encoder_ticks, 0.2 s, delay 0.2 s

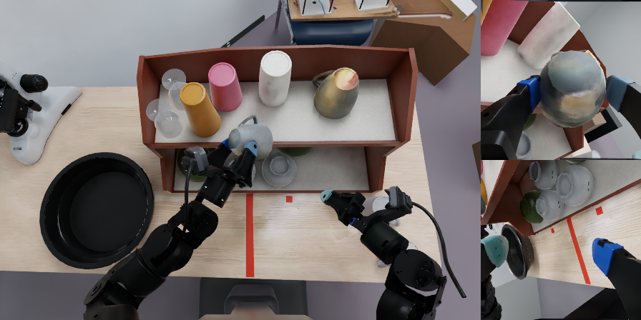R joints -21 16 32 128 73 -18 -73, 227 -171 234, 52 54 -66, -31 -60 -74, 87. L joints -22 -29 45 105 -71 12 -11, 352 22 294, 85 -53 -2, -37 -61 70, 60. Camera 150 -3 850, 28 5 -96, 0 -100 -6
1813,2226,2411,3507,2873,1839,1221,87,1802,1714,2562,3248,1236,2182,1921,60

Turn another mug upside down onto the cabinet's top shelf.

1702,2204,2472,3511,2807,1952,1290,88,1710,1714,2573,3256,1300,2313,2051,19
